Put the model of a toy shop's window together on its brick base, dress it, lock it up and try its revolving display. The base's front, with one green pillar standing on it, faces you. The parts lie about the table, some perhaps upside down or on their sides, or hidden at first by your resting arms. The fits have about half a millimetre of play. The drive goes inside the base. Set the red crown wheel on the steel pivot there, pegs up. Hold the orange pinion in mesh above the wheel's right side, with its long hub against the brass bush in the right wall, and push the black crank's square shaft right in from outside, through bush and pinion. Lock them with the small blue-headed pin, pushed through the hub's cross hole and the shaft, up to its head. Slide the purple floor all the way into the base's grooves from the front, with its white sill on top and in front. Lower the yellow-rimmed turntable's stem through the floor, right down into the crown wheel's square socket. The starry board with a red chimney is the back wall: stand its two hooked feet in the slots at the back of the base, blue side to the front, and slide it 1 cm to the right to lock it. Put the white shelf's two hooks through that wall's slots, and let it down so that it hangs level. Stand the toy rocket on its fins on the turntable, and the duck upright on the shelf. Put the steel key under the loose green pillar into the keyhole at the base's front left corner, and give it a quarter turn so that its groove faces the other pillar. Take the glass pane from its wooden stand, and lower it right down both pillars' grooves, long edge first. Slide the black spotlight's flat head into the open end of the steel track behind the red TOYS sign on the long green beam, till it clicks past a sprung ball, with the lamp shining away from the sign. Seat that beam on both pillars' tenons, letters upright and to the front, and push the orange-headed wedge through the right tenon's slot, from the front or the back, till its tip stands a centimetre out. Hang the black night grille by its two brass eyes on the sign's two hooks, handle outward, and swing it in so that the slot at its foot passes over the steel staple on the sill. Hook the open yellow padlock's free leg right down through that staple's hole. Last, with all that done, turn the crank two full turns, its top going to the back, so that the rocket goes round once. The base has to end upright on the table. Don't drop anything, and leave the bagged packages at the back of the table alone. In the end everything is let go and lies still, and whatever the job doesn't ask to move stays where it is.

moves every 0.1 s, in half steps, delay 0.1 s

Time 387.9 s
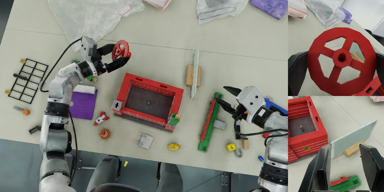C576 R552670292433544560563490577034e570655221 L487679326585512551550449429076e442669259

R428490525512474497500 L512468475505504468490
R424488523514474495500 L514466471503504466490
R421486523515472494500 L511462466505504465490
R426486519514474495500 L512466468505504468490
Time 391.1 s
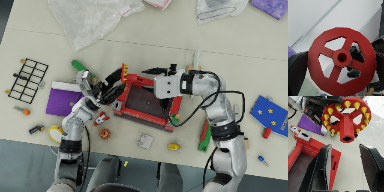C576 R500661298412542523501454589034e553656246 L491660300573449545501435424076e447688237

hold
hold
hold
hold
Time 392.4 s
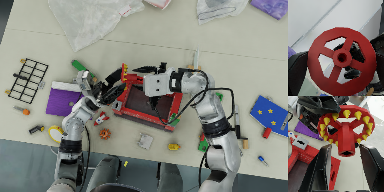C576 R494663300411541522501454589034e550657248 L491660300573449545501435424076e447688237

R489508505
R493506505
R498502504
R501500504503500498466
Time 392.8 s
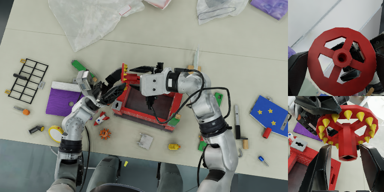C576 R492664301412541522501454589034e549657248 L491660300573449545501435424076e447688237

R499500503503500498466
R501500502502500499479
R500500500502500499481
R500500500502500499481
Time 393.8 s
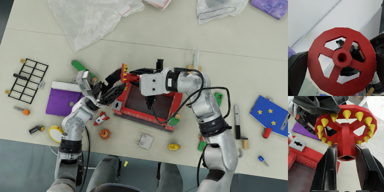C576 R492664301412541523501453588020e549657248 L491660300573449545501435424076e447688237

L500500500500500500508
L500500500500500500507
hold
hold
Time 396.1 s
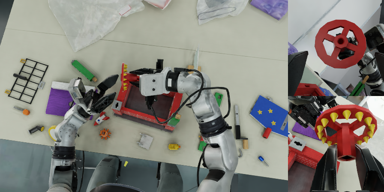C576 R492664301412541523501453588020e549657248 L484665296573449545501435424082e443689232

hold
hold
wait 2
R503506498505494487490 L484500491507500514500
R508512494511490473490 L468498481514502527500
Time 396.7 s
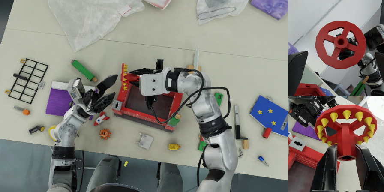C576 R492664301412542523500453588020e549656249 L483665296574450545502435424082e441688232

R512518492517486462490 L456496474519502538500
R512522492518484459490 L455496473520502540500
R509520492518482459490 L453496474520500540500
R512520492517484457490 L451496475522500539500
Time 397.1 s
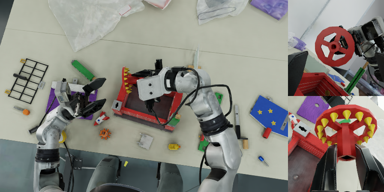C576 R494666300420556520484447584020e549653249 L476665292583461539513444418082e433684230

R514522493517484457490 L450496476522500539500
R514522493517484457490 L448496477522500539500
R513520494518484459490 L445496477523498540500
R514520495518484459490 L445496477523498540500
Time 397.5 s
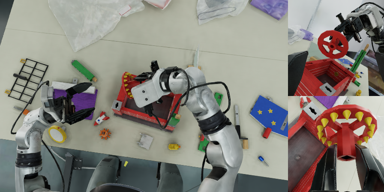C576 R496670298435574519461446575020e548649251 L466665287592479534524460411082e424678227

R514520495518484459490 L444494478523498540500
R515518494517484457490 L442494479523498540500
R515518494517484457490e499468503 L442494479524496542500
R515518494518484459490e499466503 L440494480524496542500
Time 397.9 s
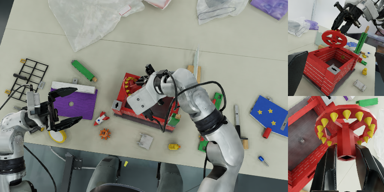C576 R498673297450584521444450566020e548646251 L459665282595494531529475408082e419672224

R515522494518486459490 L439494481525496541500
R513522494516484460490 L439492481525496541500
R515518497518486459490 L456496492516496528500
R518516498518486459490 L476496500510496515500e486472490
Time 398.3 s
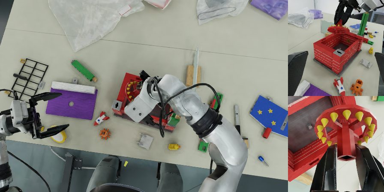C576 R501676296471592526425461554020e547641252 L449665278594513531532496405082e415667221

R515518497518484459490 L486498505503496505500e490476492
R513516498518486459490e488470503 L491496504
R513516498518486459490e486468505 L492494506
R516518499518486459490 L493496505
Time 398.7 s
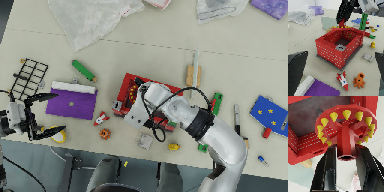C576 R503678295490594534413475542020e546638253 L448665278594514531532498405082e414664220

R521522498518488459490 L493496505
R516516499518486459490 L495498503
R516514501517488462490 Le494482495
R514514503518488466490e479478505 Le493482493
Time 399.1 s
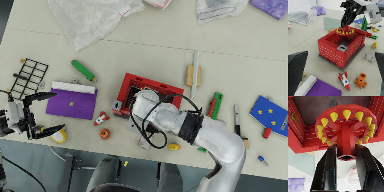C576 R505681293506592540406491533020e544636253 L447665279593515533534498406082e413663220

R511520505514494478490e483480504
R506524505507498488490
R503528505
R502514506
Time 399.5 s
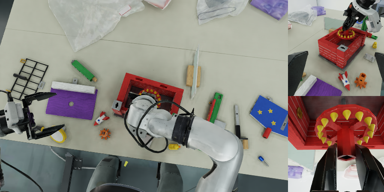C576 R506685293514588545404501528020e541634254 L447665278593515533534498406082e413662219

R503510508
R501510509
R501514509 Le495484496
R501516509e492496503 Le494482495
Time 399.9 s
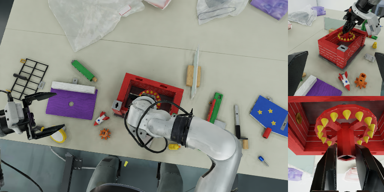C576 R506687293514589544404501529020e541635254 L447665279593515533534498406082e413661219

R501512509e491492501
R503506508
R501502504
R499498506
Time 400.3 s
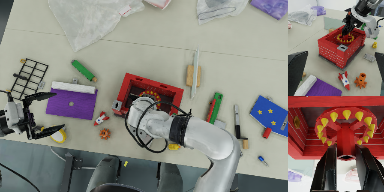C576 R507690293515588545404501529020e540634254 L447665278593515533534498406082e412659219

R500496507
R500496507
R500496507
R501498504
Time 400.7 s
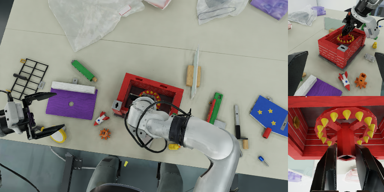C576 R507690293515588545404501529020e540634254 L447665279593514533534498406082e412659219

hold
hold
hold
hold
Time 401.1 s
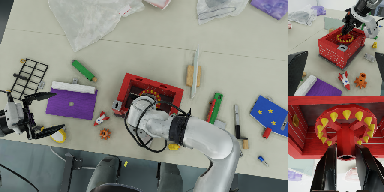C576 R507689294515588546404501529020e540634254 L447665279593515533534498406082e412659219

hold
R501500502503500501490
R501502504
R501508504
R502512503502502499490
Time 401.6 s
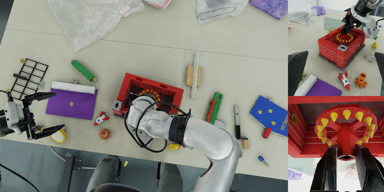C576 R507689294515587547404501529020e540634255 L447665279593515533534498406082e412659219

R501518502
R501518502
R503514501
R503512501
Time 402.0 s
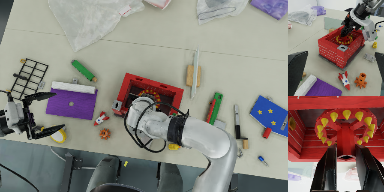C576 R507692294516587548404501529020e539636255 L447665279593515533534498406082e412659219

R503516501
R502514499
R501508502
hold
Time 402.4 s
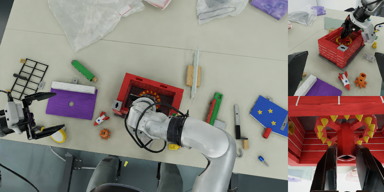C576 R507694294516587548404501529020e539637255 L447665279593515533534498406082e412659219

hold
R502504499
R501504497
hold
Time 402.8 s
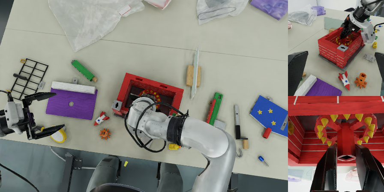C576 R507694295516587548405501530020e539637255 L447665279593515533534498406082e412659219

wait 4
R500502500
R500504500
R500508500
R500510500
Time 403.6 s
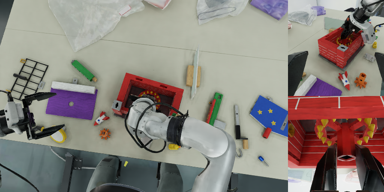C576 R507695294516587547404501530020e539637255 L447665279593515533534498406082e412659219

R501510502
R501512502
R501516502
R500512500
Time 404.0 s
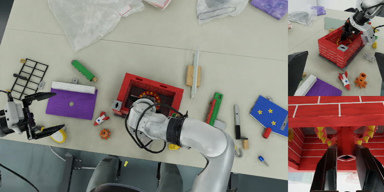C576 R507697294516587547405501530020e539639255 L447665279593515533534498406082e412659219

R500512500
R500512500
R500514500
R500514500
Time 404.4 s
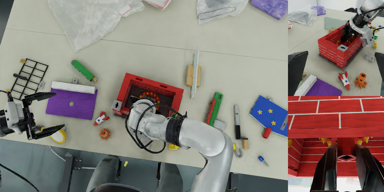C576 R507699294516587547405501530020e538640255 L447665279593515533534498406082e412659219

R500516500
R500514500
R500510500
R500504500
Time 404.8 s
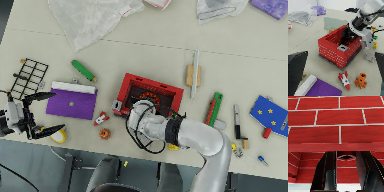C576 R507701294516587547405501530020e538641256 L447665279593515533534498406082e412659219

hold
hold
R500502500500500500514
R500500500500500500512
R500500500500500500510
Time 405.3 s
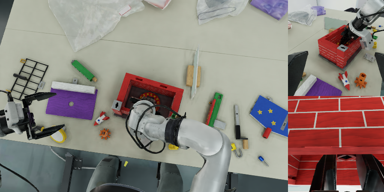C576 R507701294516587547405501530030e538642256 L447665279593515533534498406082e412659219

hold
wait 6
R497486492
R496470483
R493458478
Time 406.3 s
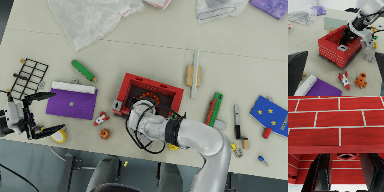C576 R507699293516586548404501529031e538640255 L447665279593515533534498406082e412659219

R490454478
R490462482496504508500
R493468486493506512500
R492474488490512517500
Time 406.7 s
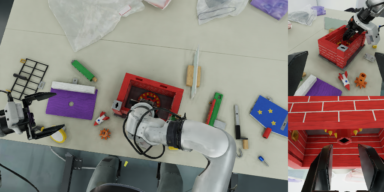C576 R506693291514587547405499531031e540637255 L447665279593515533534498406082e412659219

R490476490487514521500
R485478489485520527500
R484476487483522531500
R480478485479526534500e513490494
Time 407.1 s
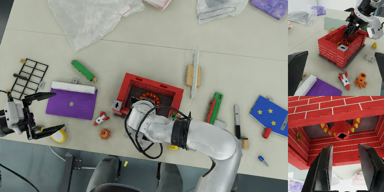C576 R504689289507592538409490541031e542636254 L447665279593515533534498406082e412659219

R479478483480526535500e511490495
R475482481480526535500
R474482479480526535500
R470484477480524535500
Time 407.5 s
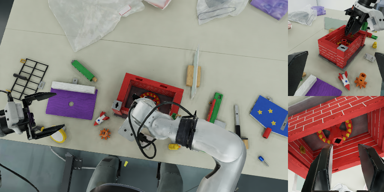C576 R501687286494596527420479556031e544635253 L447665279593515533534498406082e412659219

R470484477480526535500
R468486478480526535500
R467486477480526535500
R467488477483526536500
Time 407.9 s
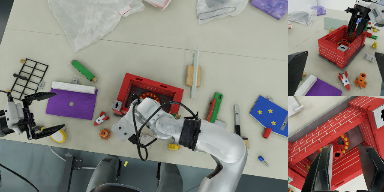C576 R497686282481596519432473569031e545638253 L447665279593515533534498406082e412659219

R466490475483526536500
R466494475482526534500
R464494476482524534500
R463496474482524534500
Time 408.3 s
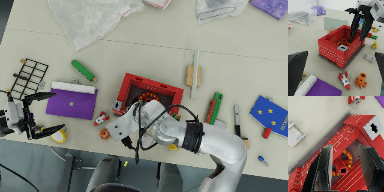C576 R491686278465593513450470582031e547642252 L447665279593515533534498406082e412659219

R463498474483524536500
R464500476483524536500
R465500478483524536500
R465502478482524534500
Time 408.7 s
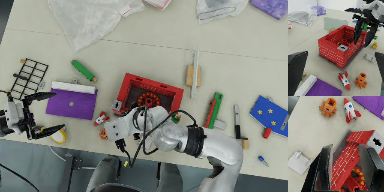C576 R486687274450586510470472591031e548650251 L447665279593515533534498406082e412659219

R468504478482522534500
R469508480485522535500
R472510480485524535500
R472510480485522535500
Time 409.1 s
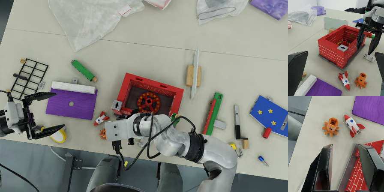C576 R480691269434574510492480598031e548662246 L447665279593515533534498406082e412659219

R474512484485522535500
R477512487485520532500
R478510489489518530500
R482506491493514524500
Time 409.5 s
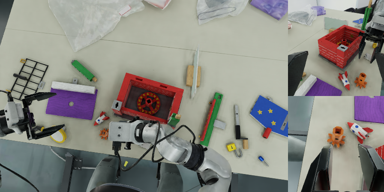C576 R477695267424563513509490599031e548671240 L447665279593515533534498406082e412659219

R488500493497506517500
R489498495497504514500
R488502493496506515500
R489508491492508517500
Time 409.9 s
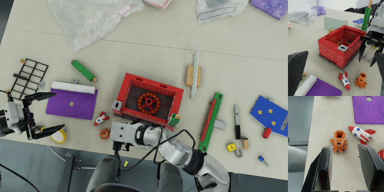C576 R476696267420558516515494599031e548675236 L447665279593515533534498406082e412659219

R487506492494508519500
R488504493496506515500
R489498495498502511500
R492494496500500507500
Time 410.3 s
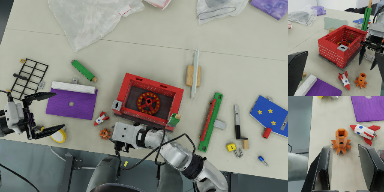C576 R476699267417553518521500598031e548679231 L447665279593515533534498406082e412659219

R493492493
R493492493
R493492493
R492492491
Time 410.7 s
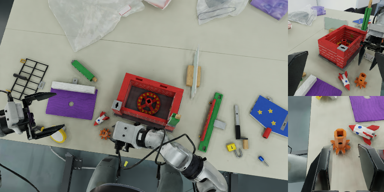C576 R475699267417552519522500598031e547679231 L447665279593515533534498406082e412659219

R494492492
R497494495
hold
hold
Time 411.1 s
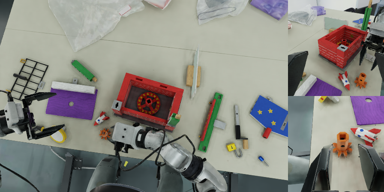C576 R475698266416551518521500598031e547679231 L447665279593515533534498406082e412659219

hold
R486518500500498500510
R472536502501498502510
R466546504500498500507
R472544505
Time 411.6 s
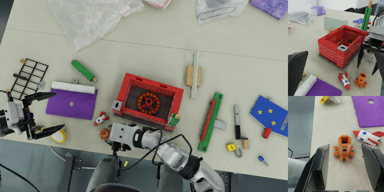C576 R471702266415549517520500598040e545680231 L447665279593515533534498406082e412659219

R476534504
R479526505
R487518502
R494510502
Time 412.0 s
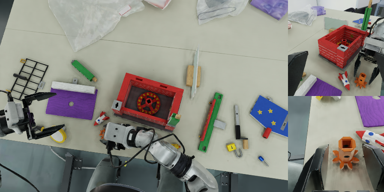C576 R467706267415550517520501598041e542682231 L447665279593515533534498406082e412659219

R498504501
hold
R497502499502498499460
R497502499502498499460
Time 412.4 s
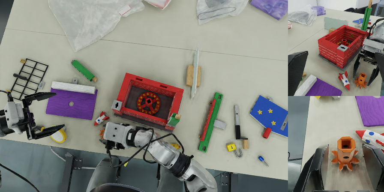C576 R467706267415550517520501598034e541682231 L447665279593515533534498406082e412659219

R499500498502498499472
R499500498500500500483
R499500498500500500483
R500500500500500500483
R500470500
R500440500
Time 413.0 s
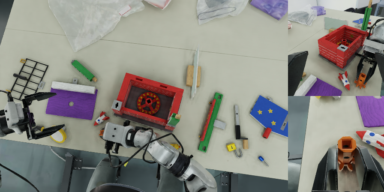C576 R467706267415550517519499598018e541681232 L447665279593515533534498406082e412659219

R500446500
R503474501
R503494501
hold
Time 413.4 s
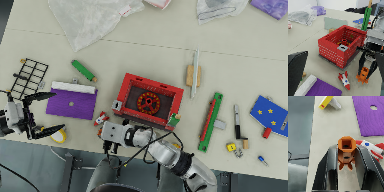C576 R467699267415550517519499598018e541680234 L447665279593515533534498406082e412659219

hold
hold
hold
hold
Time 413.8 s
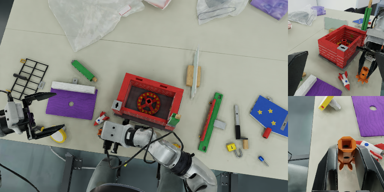C576 R467699267415550517520500598018e541680234 L447665279593515533534498406082e412659219

hold
hold
R508472497506500508490 L515496494504508499469
R515442497512498518490 L531492489506518498469
R515436497514498520490 L535492488508522497481
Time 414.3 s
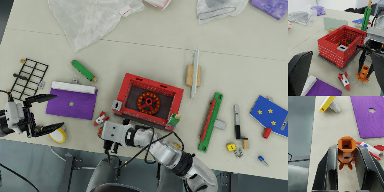C576 R468695267413546519520498598018e542680233 L449664278594514530531500405055e412659220

R513426498516496523490 L537492487508524497500
R515422497517498525490 L539490486509524496500
R515426497516498523490 L536490485508522497500
R517424496514498524490 L538490484508522497500e500492517
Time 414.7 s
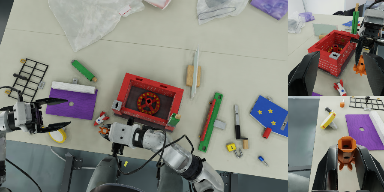C576 R471683267408533522520491598018e546680231 L455663276598511518518504402052e412660223

R519420496515498526490 L540490485509524496500e500490522
R518428498514498524490 L539488486508524494500
R519426499516498523490 L537488487508524494500
R521422498515498526490 L539490486507524495500
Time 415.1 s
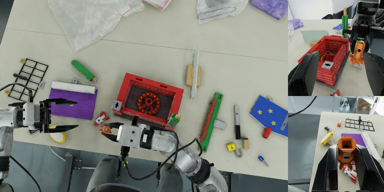C576 R474671267404518523520486597018e549679229 L461661274599509506505509401052e413659226

R521428498513498523490 L536490485507522495500
R518434498512498521490 L534494486507522495500
R517442500512498518490 L530494487507520495500
R514448500511500517490 L526494489505518497500e502492521
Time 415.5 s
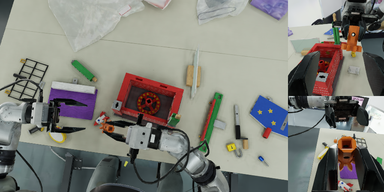C576 R477659267403504523522481596018e549679229 L467659272600506493492514401052e414660230

R512456499510500515490 L522498490504514499500e500488514
R509466499507498510490 L519496492503510498500
R504478499505498507490 L520492494504510495500
R502490499 L520492494505512497500
